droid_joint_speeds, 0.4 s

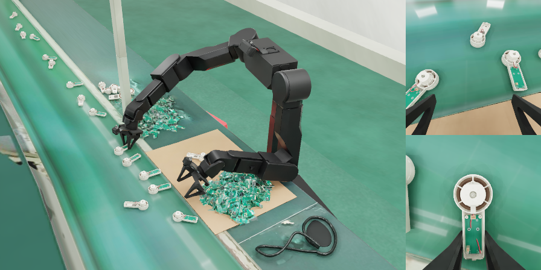R joints -62 30 84 -60 -73 -2 51, 587 -196 14, 30 17 -94, 50 -87 0, 25. L joints 2 -5 1 108 6 0 -57, 449 226 66, 80 -2 -60, -2 -100 1, 99. Camera 823 1487 1213, -28 -78 -56, -94 34 0

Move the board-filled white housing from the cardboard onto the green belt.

[0.01, -0.01, -0.02, 0.03, 0.01, 0.01, 0.00, 0.78, 0.00, 0.00, 0.00, 0.00, 0.00, 0.00, 0.00, 0.01]
